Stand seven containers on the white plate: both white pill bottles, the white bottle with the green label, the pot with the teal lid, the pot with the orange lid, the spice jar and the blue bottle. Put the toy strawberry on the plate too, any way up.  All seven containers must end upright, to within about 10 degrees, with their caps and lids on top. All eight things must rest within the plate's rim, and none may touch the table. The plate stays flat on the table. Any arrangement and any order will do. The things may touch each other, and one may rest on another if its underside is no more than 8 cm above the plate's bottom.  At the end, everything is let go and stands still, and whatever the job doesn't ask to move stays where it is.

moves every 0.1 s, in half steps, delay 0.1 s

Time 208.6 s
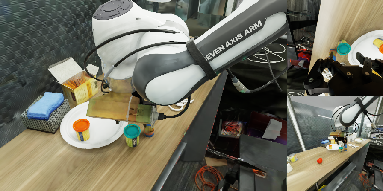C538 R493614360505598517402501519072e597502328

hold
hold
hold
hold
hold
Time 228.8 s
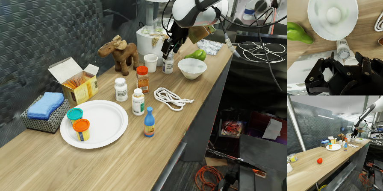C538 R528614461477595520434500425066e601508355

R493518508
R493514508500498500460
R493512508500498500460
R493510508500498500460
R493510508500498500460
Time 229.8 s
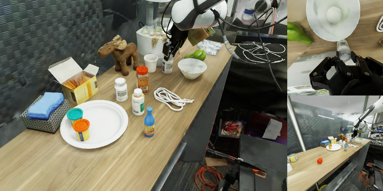C538 R528615462477595520434500425039e600508356

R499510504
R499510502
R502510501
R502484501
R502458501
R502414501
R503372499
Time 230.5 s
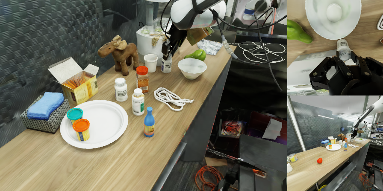C538 R526614463476595521434500425039e601508356

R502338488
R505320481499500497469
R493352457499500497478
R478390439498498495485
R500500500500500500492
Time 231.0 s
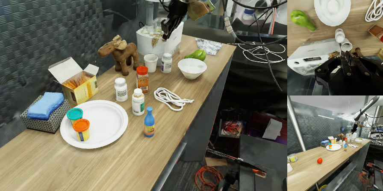C538 R522589461473594521437499422000e604505352

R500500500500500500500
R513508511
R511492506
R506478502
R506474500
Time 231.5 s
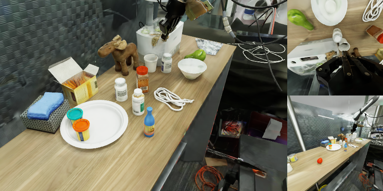C538 R521592461474594520437499422000e604505352

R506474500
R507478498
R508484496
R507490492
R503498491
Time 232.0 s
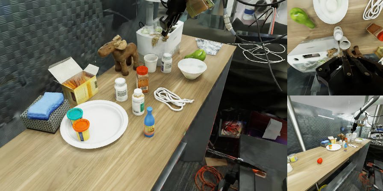C538 R522589463473594521437499422000e604505351

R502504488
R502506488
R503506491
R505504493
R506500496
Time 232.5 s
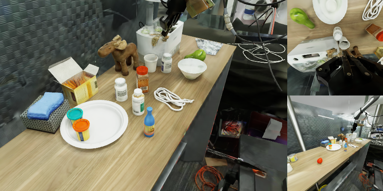C538 R521589462473594521437499422000e604505351

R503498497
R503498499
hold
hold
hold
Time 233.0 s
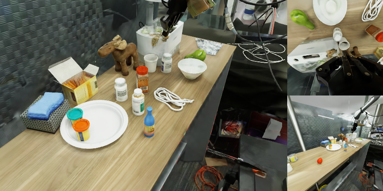C538 R522589461473594520437499422000e605504351

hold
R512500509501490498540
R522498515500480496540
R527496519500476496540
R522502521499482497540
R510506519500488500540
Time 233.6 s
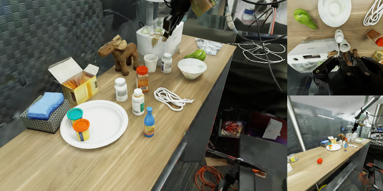C538 R526590462474595518445500417027e605504351

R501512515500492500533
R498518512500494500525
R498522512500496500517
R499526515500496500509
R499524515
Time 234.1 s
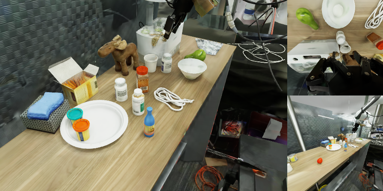C538 R527591462474595516448500415061e605505352

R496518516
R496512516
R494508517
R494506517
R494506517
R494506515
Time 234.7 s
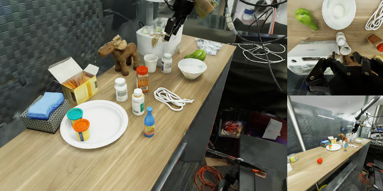C538 R528593462474595515449500414061e605505352

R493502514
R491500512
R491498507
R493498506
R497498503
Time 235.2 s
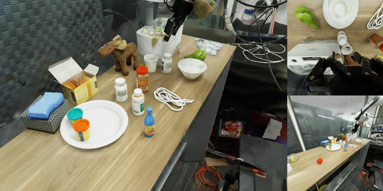C538 R527594464473595517449500414061e605506353

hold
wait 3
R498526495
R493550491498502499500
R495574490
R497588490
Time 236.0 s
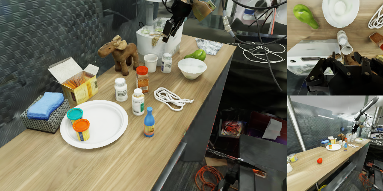C538 R525598464473595516448500415061e603507355

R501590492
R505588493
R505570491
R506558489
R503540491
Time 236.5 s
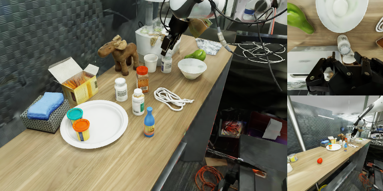C538 R525613464474595516447500415061e600510358

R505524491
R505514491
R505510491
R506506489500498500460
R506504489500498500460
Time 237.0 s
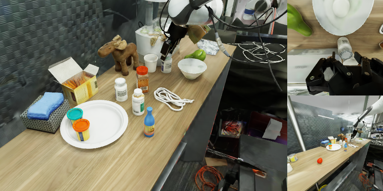C538 R525616464474595516448500415058e599511360

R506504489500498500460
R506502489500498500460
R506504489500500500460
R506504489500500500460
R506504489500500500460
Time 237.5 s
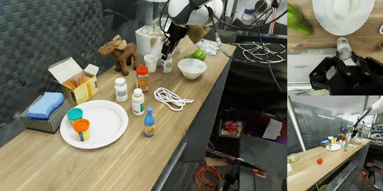C538 R525616464473595516448500415040e599511360

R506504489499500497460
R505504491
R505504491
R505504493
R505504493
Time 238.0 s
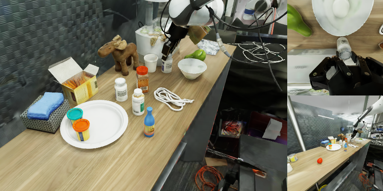C538 R525616464473595517448500415040e599510359

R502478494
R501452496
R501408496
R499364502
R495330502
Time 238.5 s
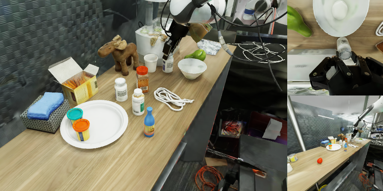C538 R526611462474595515449500414040e601508357

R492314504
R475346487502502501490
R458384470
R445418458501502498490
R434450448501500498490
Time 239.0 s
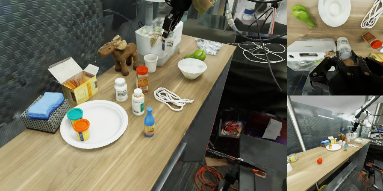C538 R522586457472595515451499413040e606504350

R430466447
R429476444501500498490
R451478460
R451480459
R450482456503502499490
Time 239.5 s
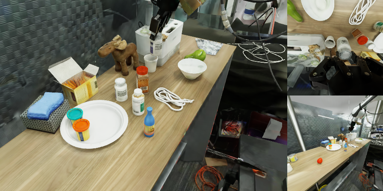C538 R510585445473595513454499411040e604503347

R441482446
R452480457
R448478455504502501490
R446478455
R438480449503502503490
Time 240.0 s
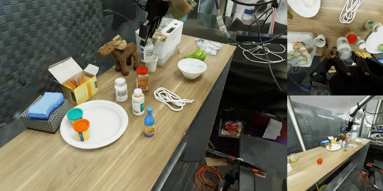C538 R500586434474596512456499410040e603503345

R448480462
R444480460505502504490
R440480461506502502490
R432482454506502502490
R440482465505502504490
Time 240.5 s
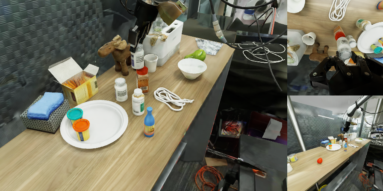C538 R491587423474596510458498409040e601503343

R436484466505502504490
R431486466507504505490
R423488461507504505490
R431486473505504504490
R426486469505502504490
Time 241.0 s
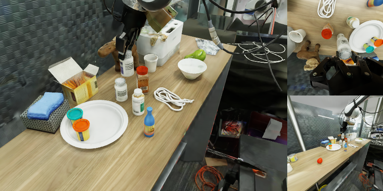C538 R483588411474596510461499408040e599503341

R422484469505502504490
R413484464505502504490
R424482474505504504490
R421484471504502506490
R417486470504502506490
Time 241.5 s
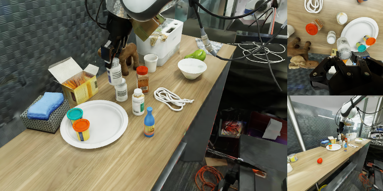C538 R473589400473596509463499407040e594505340

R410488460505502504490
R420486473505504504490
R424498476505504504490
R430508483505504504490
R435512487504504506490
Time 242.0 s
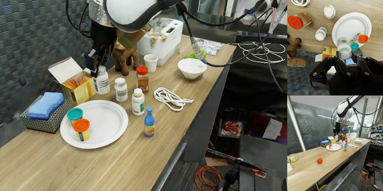C538 R464591391474596509465499406040e590507339

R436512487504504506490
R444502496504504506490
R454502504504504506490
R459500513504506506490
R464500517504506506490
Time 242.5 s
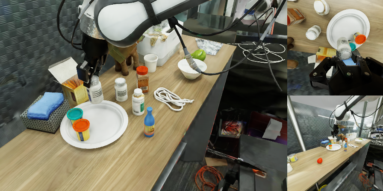C538 R460596387474596509466499406040e586509339

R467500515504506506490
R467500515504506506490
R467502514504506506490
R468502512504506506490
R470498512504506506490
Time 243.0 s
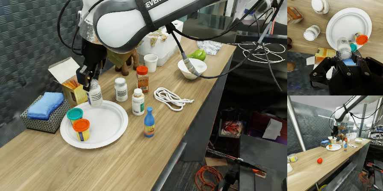C538 R459600387474596509466499406040e585510340

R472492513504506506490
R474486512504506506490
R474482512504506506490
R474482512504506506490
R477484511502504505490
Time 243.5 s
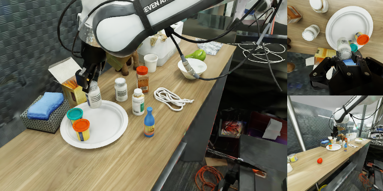C538 R458600388473596510465500406040e584511340

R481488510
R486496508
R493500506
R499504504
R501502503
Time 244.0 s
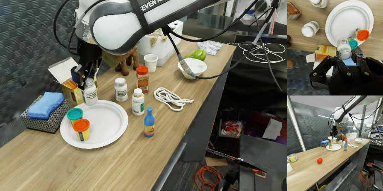C538 R455599389471595511464499407040e583511340

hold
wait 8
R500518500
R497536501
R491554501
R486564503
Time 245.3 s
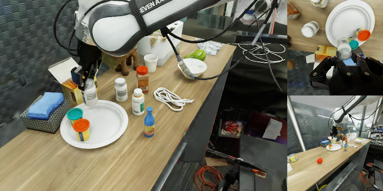C538 R455601389472595510464500407039e582512341

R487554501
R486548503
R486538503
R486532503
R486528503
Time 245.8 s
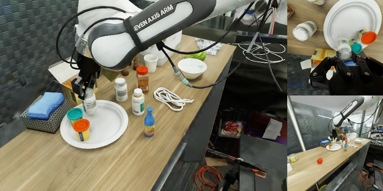C538 R454610389472596510464499407039e579515342

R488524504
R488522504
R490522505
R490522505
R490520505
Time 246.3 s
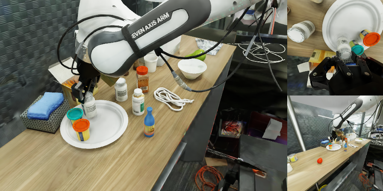C538 R453613389472596510464499407039e577516343

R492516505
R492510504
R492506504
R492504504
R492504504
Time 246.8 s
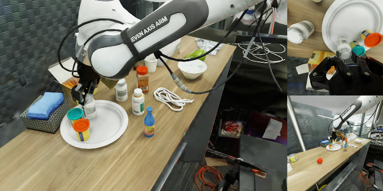C538 R453615389472595510464499407039e576517343

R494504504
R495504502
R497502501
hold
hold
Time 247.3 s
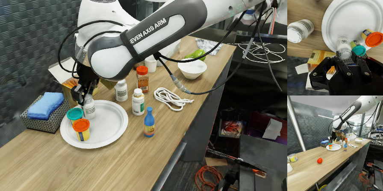C538 R452615390471595511464500407039e576517343

hold
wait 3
R500500500500502500522
R500500500500500500522
R500500500500500500522
R500500500500500500516
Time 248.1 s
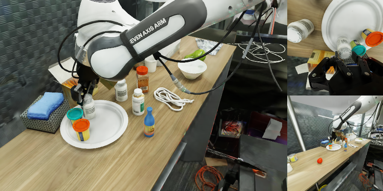C538 R452615390471595511464500407053e576517343

R501502498500500500508
R501502498
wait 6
R502480501
R502458501
R517428513501498498500
R532404523500496496500
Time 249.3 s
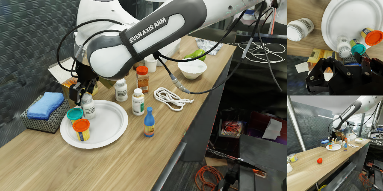C538 R451612390470595511464500407061e577517343

R560416539498490489500
R579436551497486486500
R585460553495484485500
R587482553492482486507
R589496548490480486507
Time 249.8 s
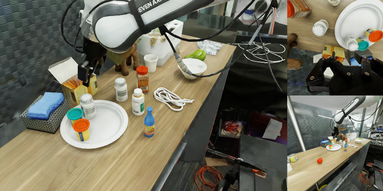C538 R460601401474596512467503406063e582513344

R587502541490480488505
R584504533490482488500
R575504523489482490500
R565502513489484490500
R557500506490486492500
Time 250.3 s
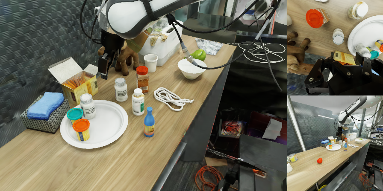C538 R472603412480598509474504403069e585512347

R547496500489488494500
R539502493491488497500
R532504488491490497500
R529508485491492497500
R525510484492492497500
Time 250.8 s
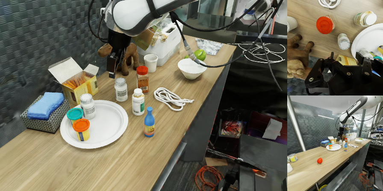C538 R476605415482598507477503403069e586512349

R522510487492492499500
R521512489492492499500
R519508490494494500500
R514502490494494500500
R510498489493494502500
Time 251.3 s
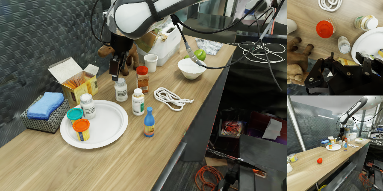C538 R478608415484599506478503403069e586512349

R508496490493494502500
R508496490493494502500
R508496490493494502500
R510496491496494500500
R510496491
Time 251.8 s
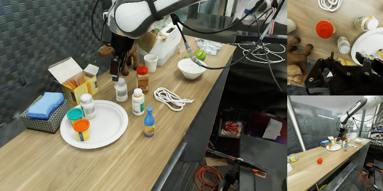C538 R478608415483598505480501402069e587512349

R508496490
R506496489
R505496493
R503498497
hold
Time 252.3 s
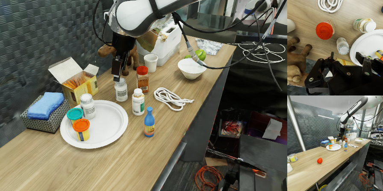C538 R479607413483599504481500402069e587511349

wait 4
R497520501
R497540501
R496548500
R492550505
R486540510
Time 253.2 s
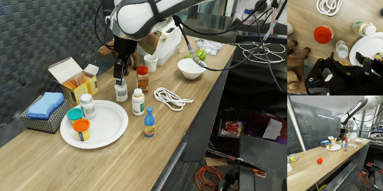C538 R481612412485599502481499402069e587512349

R483532511502502505500
R483522511502502505500
R483518511504500508500
R483512511504500508460
R483510511504500506460
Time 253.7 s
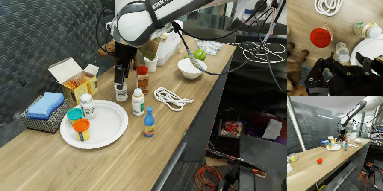C538 R481616412485599502481499402062e586513350

R484508509502500505460
R484508509502500505460
R483508511502500505460
R486508510502502505460
R489508507501500503461
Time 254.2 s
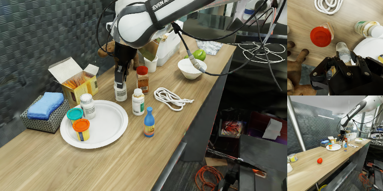C538 R480616413484599503481500402039e586513350

R492508504502500501461
R495508502500500500461
R495508502
R495508502
R496508500
R496508500
R496488500
R497468501
R493434491500502500490
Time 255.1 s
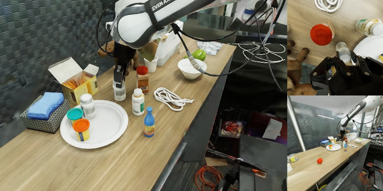C538 R479616414483598503481500402039e586513350

R490402481500504500490
R486380452499510497490
R483370425500516496490
R483384408500518496490
R486402405500520494490
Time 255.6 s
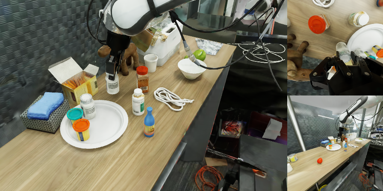C538 R472601406480598503478499403039e587511347

R494422419501520492490
R499438434501518492490
R503448446503516492490
R508452456503516492490
R509456463503514492490
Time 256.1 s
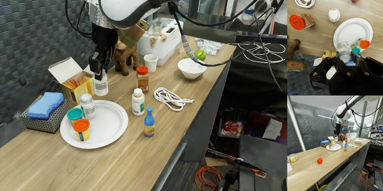C538 R467594393480598504470498405039e588509342

R513458471503514492490
R518462481503510492490
R520470486503510492490
R521478489503508492490
R521484489503508492490
